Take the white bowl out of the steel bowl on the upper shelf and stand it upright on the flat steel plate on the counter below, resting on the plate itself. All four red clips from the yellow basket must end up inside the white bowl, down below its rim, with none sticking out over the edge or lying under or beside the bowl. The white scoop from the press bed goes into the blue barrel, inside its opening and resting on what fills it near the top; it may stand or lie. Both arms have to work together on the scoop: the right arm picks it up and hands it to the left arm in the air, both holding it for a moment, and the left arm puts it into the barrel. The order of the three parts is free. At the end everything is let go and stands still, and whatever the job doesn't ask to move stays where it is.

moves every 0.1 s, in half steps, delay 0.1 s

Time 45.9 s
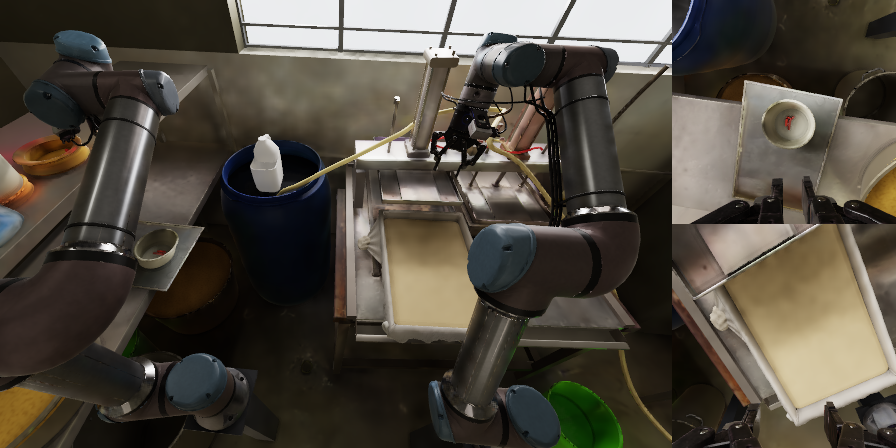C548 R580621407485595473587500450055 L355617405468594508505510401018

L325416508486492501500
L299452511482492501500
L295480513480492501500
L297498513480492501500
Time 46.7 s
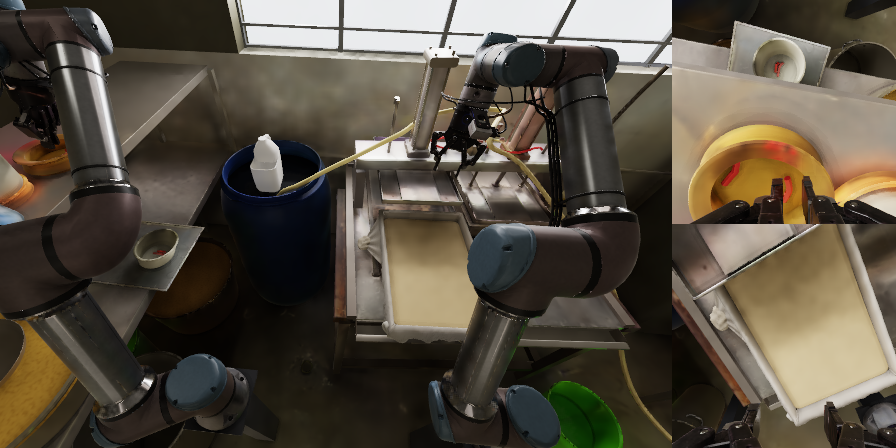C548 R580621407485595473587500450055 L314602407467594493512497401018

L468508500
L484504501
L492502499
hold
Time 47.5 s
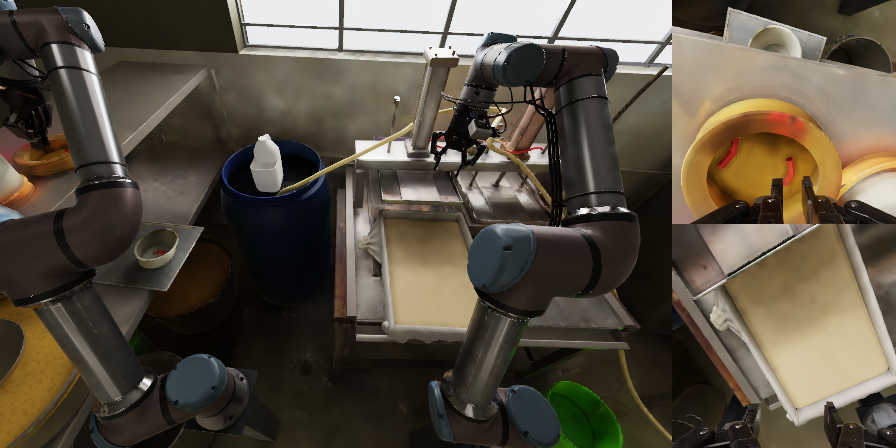C548 R580621407485595473587500450055 L308603407467594489514493401018

hold
L496516500
L490532497
L484550495
L479562491
L479564491
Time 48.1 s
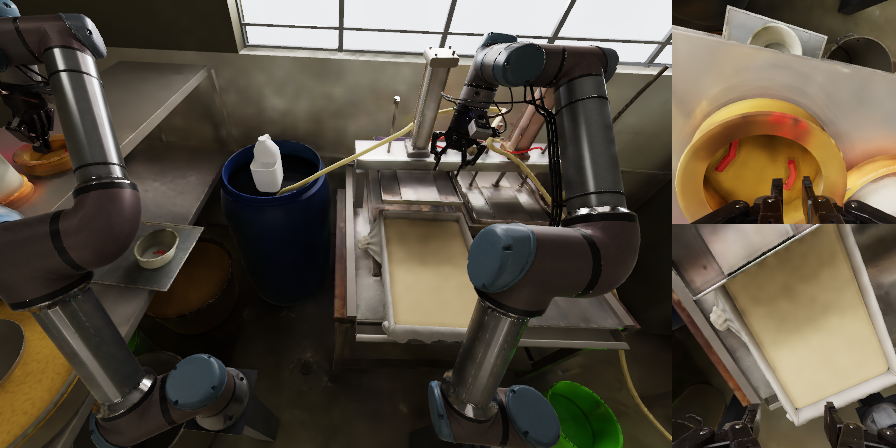C548 R580621407485595473587500450055 L307606407467594489514493401018

L479560491
L484548493
L488536493
L492524495
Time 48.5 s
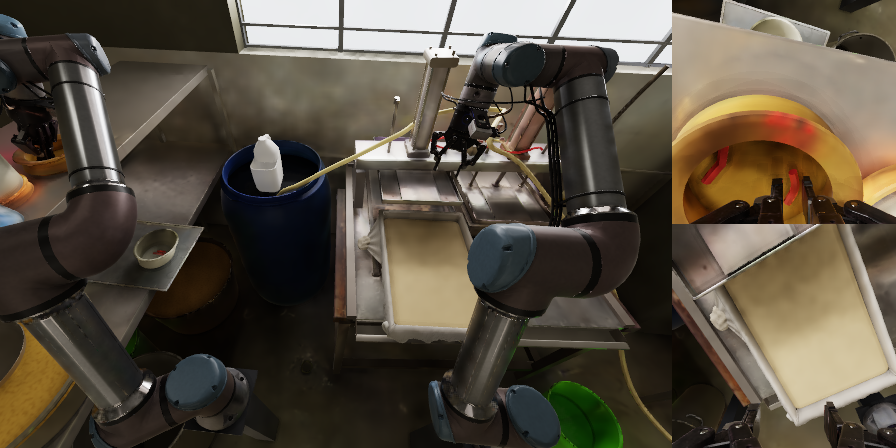C548 R580621407485595473587500450055 L305614407467594489514493401018

L494514498
L498508498
hold
L500500498502498500483
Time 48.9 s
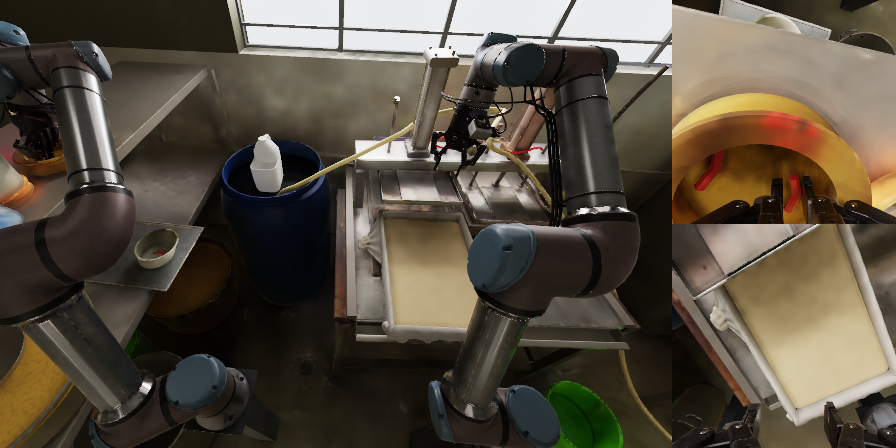C548 R580621407485595473587500450055 L304616406467594489514493401018

L500498498502498500483
L500498498502498500483
hold
L500500500500500500489
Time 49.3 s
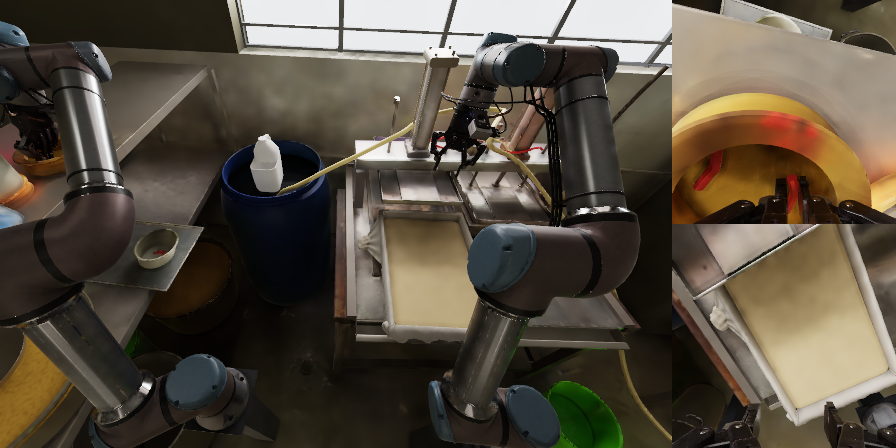C548 R580621407485595473587500450055 L304616406467594489514493401009

L500500500500500500493
L500500500500500500493
L500500500500500500493
L500476506502502500493
L499454510506502500493
L507420514510504501493
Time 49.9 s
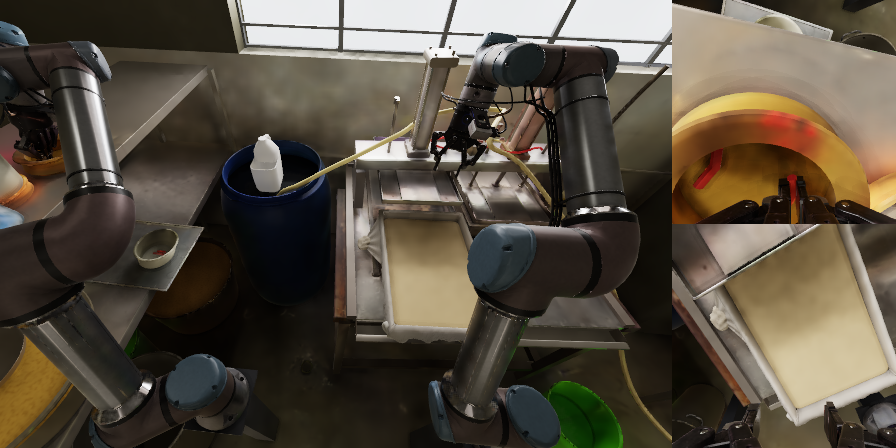C548 R580621407485595473587500450055 L304615406467594490514494401007

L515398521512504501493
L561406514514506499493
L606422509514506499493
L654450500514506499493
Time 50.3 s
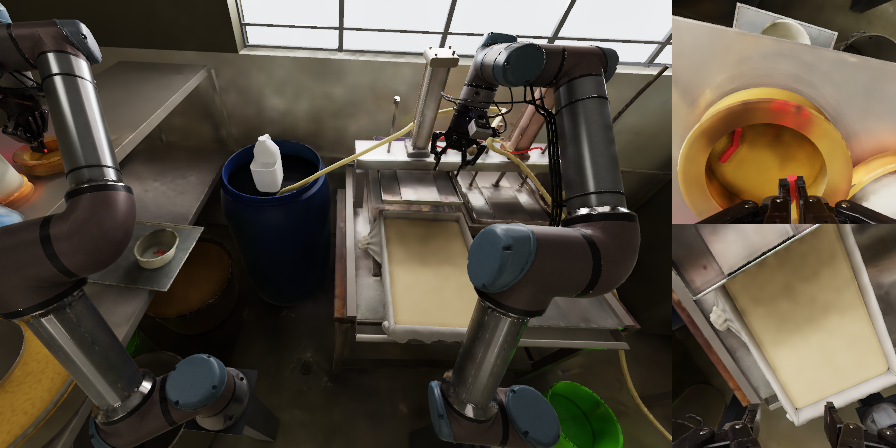C548 R580621407485595473587500450055 L306605408467594495513499401007

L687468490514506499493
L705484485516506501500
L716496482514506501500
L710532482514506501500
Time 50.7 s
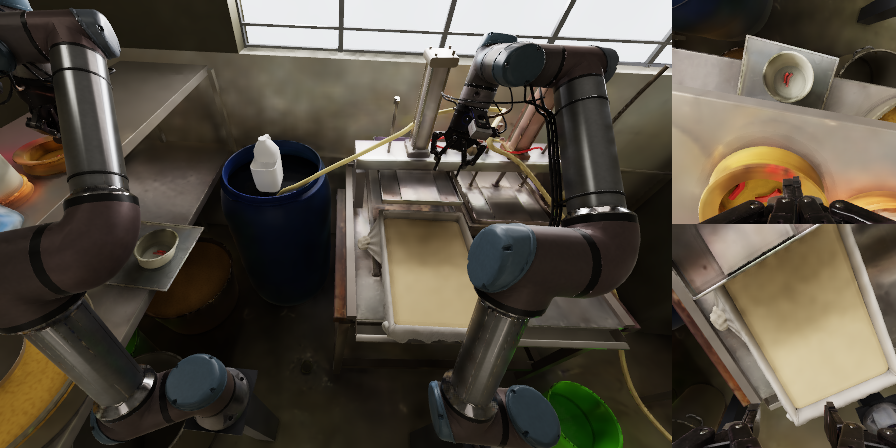C548 R580621407485595473587500450055 L324600408467594500511504401000

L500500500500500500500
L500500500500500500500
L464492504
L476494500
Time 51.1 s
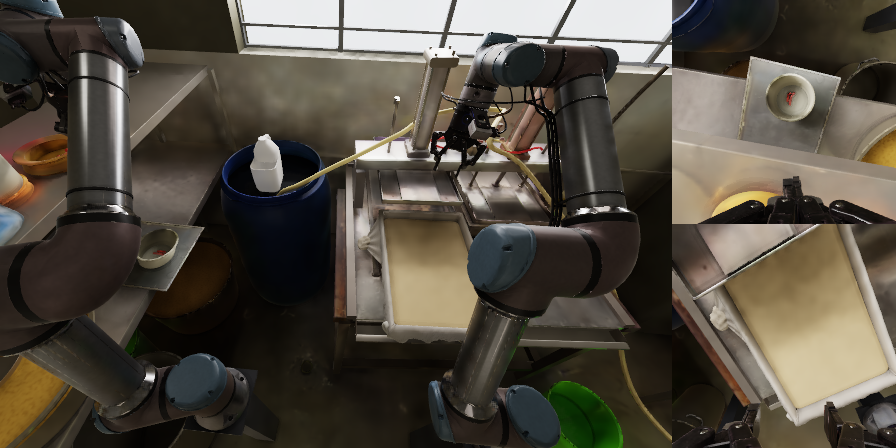C548 R580621407485595473587500450055 L339600407467594505509508401000

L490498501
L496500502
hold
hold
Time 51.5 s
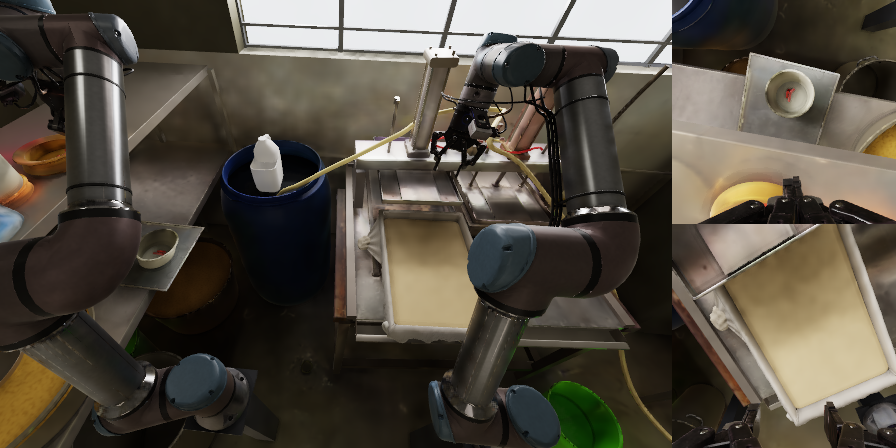C548 R580621407485595473587500450055 L337599407467594504510508401000

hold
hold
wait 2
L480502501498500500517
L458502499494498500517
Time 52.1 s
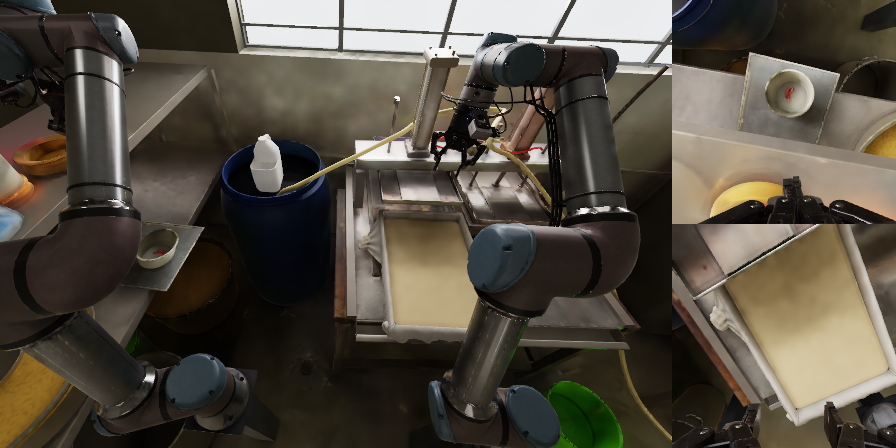C548 R580621407485595473587500450055 L337600407467594504510507401000

L416504500490496499517
L382504500484494501517
L358508501482494501511
L346512502480492501500
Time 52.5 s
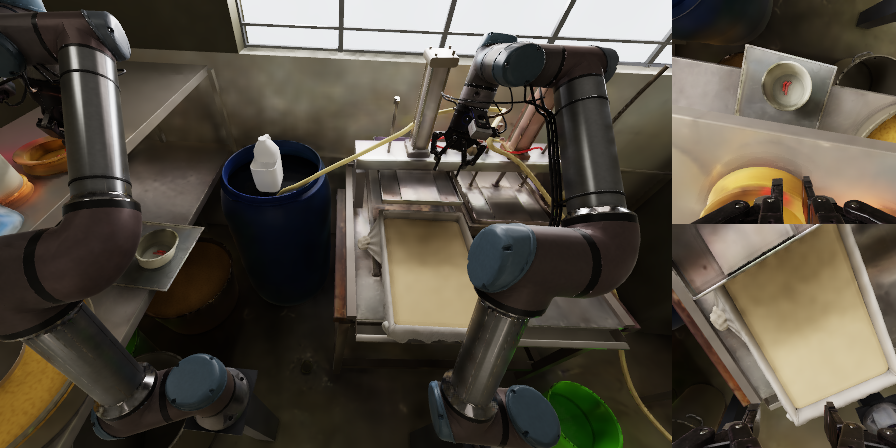C548 R580621407485595473587500450055 L329600407467594500511503401017

L362514501480494501500
L382516502482494499500
L420514501488496499500
L450510499492498499500
